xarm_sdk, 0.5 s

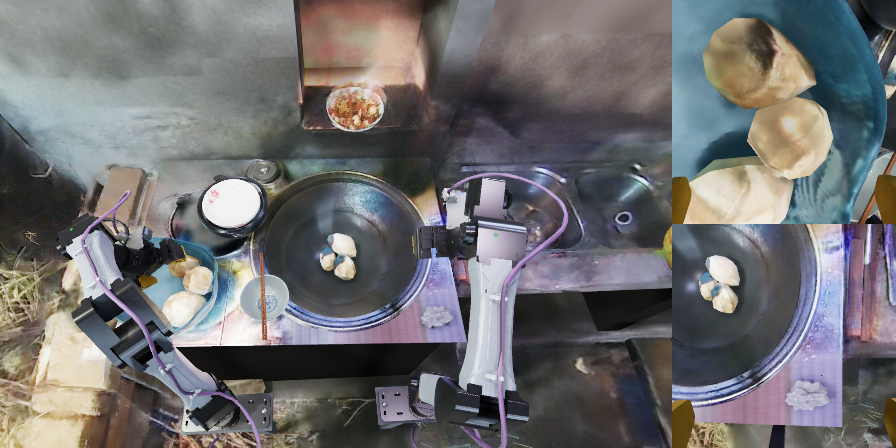R 275 -269 470, 45 1 -89, 0 -100 -2, 93. L 322 384 303, 21 -39 -90, 37 -82 44, 91. Camera -86 -16 1157, 52 -3 -85, -5 -100 1
right.set_servo_cartesian([274.6, -269.0, 469.8, -178.9, -26.7, -0.6])
right.set_gripper_position(849)
left.set_servo_cartesian([321.8, 383.6, 303.1, 153.8, -1.6, 25.2])
left.set_gripper_position(828)

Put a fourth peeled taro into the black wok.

right.set_servo_cartesian([274.4, -269.2, 469.9, -178.9, -26.7, -0.7])
right.set_gripper_position(850)
left.set_servo_cartesian([308.4, 369.2, 296.6, 151.6, 3.9, 25.1])
left.set_gripper_position(835)
